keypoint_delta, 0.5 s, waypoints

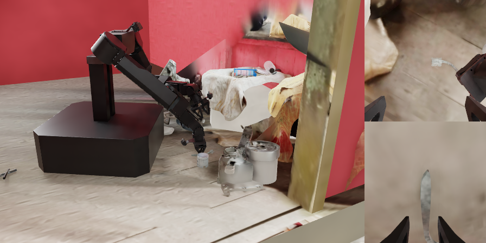R 108 856 1809, 12 98 14, -14 -12 98, 30. L 136 656 1919, 45 85 -27, -51 0 -86, 83. Camera 877, 0 34 94, 100 0 0

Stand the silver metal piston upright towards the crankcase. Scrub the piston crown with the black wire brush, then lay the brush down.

R494460496501499502503501494 L500501501496501497501501505
